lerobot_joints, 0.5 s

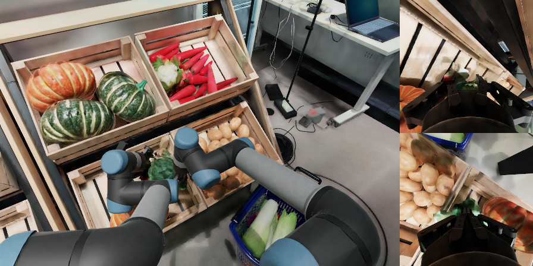R joints -144 -65 88 -123 -88 149, 468 262 616, 11 13 -99, -92 39 -5, 1. L joints -172 -85 129 -169 -100 -58, 526 412 632, 60 -10 -79, 70 -42 58, 49. Camera -70 142 1459, 69 6 -73, 8 -100 0
{"right_j1.pos": -144.4, "right_j2.pos": -64.9, "right_j3.pos": 88.5, "right_j4.pos": -123.0, "right_j5.pos": -87.6, "right_j6.pos": 148.8, "right_grip.pos": 1, "left_j1.pos": -172.2, "left_j2.pos": -85.3, "left_j3.pos": 128.7, "left_j4.pos": -169.3, "left_j5.pos": -100.3, "left_j6.pos": -58.4, "left_grip.pos": 58}

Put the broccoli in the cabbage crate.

{"right_j1.pos": -144.1, "right_j2.pos": -61.7, "right_j3.pos": 86.6, "right_j4.pos": -122.7, "right_j5.pos": -86.0, "right_j6.pos": 149.7, "right_grip.pos": 0, "left_j1.pos": -171.0, "left_j2.pos": -81.0, "left_j3.pos": 127.2, "left_j4.pos": -168.5, "left_j5.pos": -102.0, "left_j6.pos": -56.4, "left_grip.pos": 58}
